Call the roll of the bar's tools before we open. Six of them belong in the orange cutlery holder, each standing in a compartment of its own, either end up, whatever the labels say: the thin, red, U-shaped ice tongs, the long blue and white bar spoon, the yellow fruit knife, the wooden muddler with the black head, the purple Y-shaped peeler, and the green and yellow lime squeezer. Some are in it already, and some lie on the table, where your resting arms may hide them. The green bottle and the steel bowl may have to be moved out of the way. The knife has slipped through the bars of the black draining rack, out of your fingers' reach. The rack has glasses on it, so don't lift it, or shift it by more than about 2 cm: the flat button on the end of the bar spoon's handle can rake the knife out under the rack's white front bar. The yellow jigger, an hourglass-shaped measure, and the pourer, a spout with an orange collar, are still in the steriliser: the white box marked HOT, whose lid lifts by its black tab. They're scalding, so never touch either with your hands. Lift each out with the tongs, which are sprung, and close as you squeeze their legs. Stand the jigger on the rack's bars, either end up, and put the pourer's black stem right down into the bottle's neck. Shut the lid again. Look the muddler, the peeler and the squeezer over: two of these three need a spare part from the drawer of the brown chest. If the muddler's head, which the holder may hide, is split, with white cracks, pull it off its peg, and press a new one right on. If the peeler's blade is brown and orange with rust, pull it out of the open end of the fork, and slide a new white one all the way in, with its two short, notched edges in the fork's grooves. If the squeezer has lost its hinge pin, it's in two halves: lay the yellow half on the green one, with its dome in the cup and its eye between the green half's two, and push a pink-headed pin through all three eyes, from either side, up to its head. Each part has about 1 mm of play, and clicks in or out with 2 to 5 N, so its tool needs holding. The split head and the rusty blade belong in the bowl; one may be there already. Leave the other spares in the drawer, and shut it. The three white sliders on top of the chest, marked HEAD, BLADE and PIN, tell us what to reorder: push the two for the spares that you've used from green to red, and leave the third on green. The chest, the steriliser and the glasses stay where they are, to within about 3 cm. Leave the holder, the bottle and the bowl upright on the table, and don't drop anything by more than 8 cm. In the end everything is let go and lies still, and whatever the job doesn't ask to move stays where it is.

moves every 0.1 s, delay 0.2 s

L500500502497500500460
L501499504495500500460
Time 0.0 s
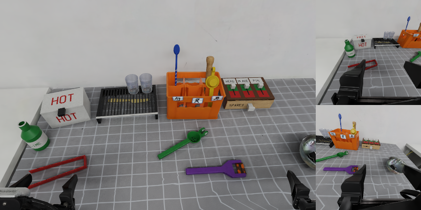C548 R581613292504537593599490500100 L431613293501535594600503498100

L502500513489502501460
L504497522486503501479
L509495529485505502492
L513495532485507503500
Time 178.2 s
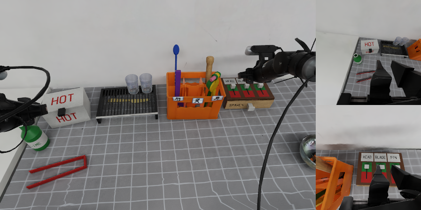C548 R579624387498578563600501502034 L421583320489566575599501513030

R503514491494501500500
R503513491494501500500
R503513491494501500500
R503511493495501500500
R503508495497501500500
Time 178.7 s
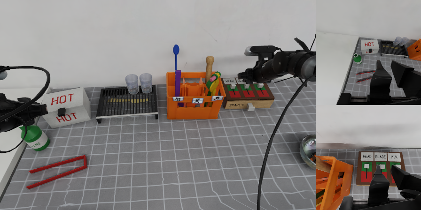C548 R579625387498579561600501502034 L421583320489566575599501513030

R502504497
R502502498
R501502498
R501502499
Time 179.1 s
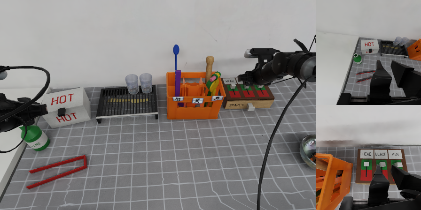C548 R579627385498581559600502501034 L421583320489566575599501513030

hold
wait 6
R501504504
R502509507
R502507507
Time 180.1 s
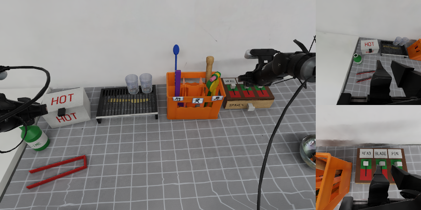C548 R579628385499581558600501501034 L421583320489566575599501513030

R501504510
R500501511
R500501512
R500501511
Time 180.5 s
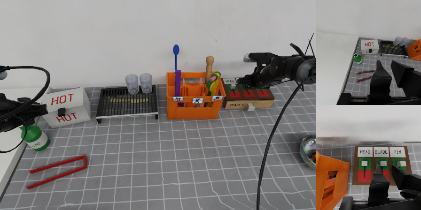C548 R580632386499583556600501500034 L421583320489566575599501513030

R500500511503500500500
R500499511503500500500
R500499512504500500500
R499497511504500499500
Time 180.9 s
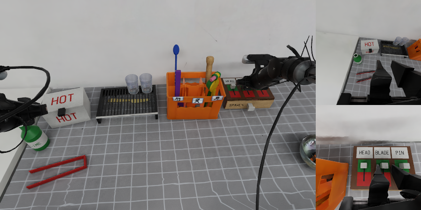C548 R580635387499583555600501500034 L421583320489566575599501513030

R499495509503500499500
R499495507
R498495506
R497495505
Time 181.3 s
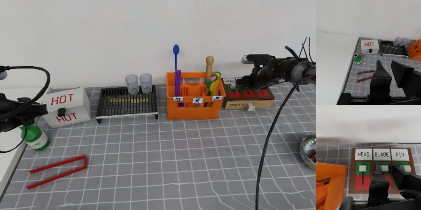C548 R581635389500583556600500500034 L421583320489566575599501513030

R497495504
R497496503
R497497502
R498498502
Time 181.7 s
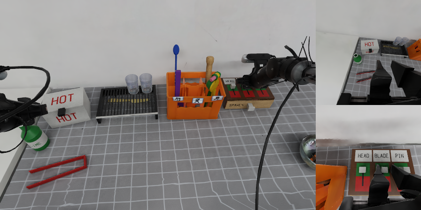C548 R581635390500582557600500500034 L421583320489566575599501513030

R499498501
hold
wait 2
R500499501501500500475
R500500500501500500475
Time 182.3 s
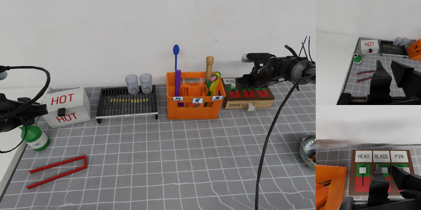C548 R581635390500582557600500500034 L421583320489566575599501513030

R500500500500500500488
R501500500500500500494
R501500500500500500494
R501500500500500500494
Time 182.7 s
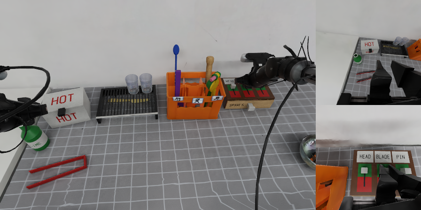C548 R580634390500582558600500500016 L421583320489566575599501513030

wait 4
R501500494
R501501488
R501501484
R501501484
